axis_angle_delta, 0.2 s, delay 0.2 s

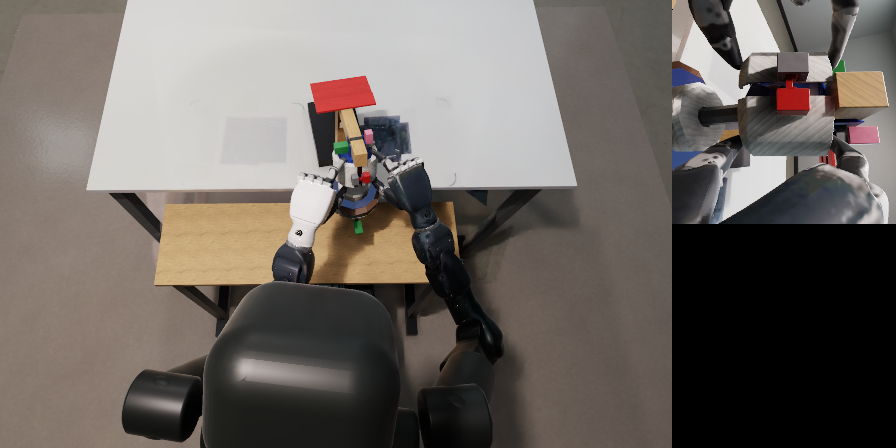R 482 -99 255, 67 70 -24, 30 5 95, 66, tips -1 75 171, 6 154 175, -6 102 117, -26 105 118, -44 107 116. L 454 -37 261, 82 -52 -24, 32 7 94, 66, tips -6 64 181, -5 148 188, 9 98 122, 27 101 123, 45 104 119. Camera 12 -37 1085, 37 1 -93, 4 -100 0

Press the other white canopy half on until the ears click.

right position: 0.0 0.0 0.0; rotation: -0.21 0.21 -0.96 0.1; gripper: 2.0; index: 0.0 0.0 0.0; ring: 0.0 0.0 0.0; little: 0.0 0.0 0.0
left position: 0.2 -0.3 0.1; rotation: 0.43 -0.82 0.38 1.2; gripper: 2.0; thumb: 0.0 0.0 0.0; index: 0.0 0.0 0.0
